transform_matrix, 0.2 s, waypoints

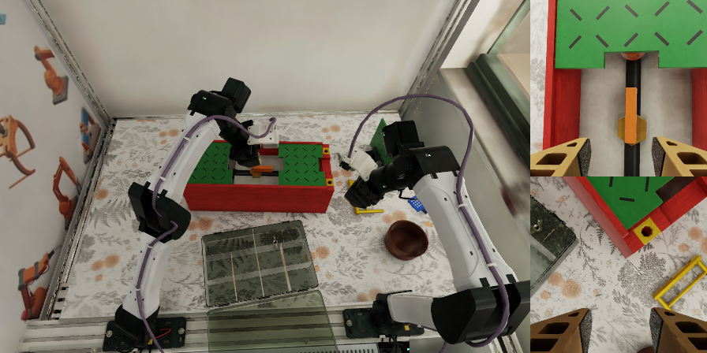R 273 -231 222, 30 32 -90, 74 -67 1, 38. L 416 7 196, 10 -47 -88, -99 5 -14, 41. Camera -102 16 879, 54 -3 -84, -5 -100 1
right matrix: 0.596 0.744 0.302 0.273 0.670 -0.668 0.324 -0.231 0.443 0.009 -0.897 0.222; gripper: 0.038
left matrix: -0.105 -0.990 0.098 0.416 -0.880 0.047 -0.473 0.007 0.464 -0.136 -0.876 0.196; gripper: 0.041

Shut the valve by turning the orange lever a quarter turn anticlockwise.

right matrix: 0.566 0.767 0.302 0.265 0.671 -0.642 0.371 -0.225 0.479 -0.008 -0.878 0.236; gripper: 0.040
left matrix: -0.117 -0.988 0.105 0.421 -0.887 0.056 -0.459 0.002 0.447 -0.147 -0.882 0.181; gripper: 0.040
